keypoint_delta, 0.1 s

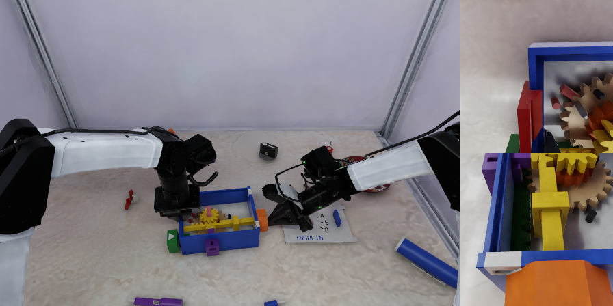R 99 612 463, -81 57 -11, -12 2 99, 0. L -122 598 469, -2 99 13, 99 0 12, 8. Camera 665, 0 64 77, 100 0 0

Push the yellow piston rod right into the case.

R498499504498501502498500502 L500500500496500499505500501
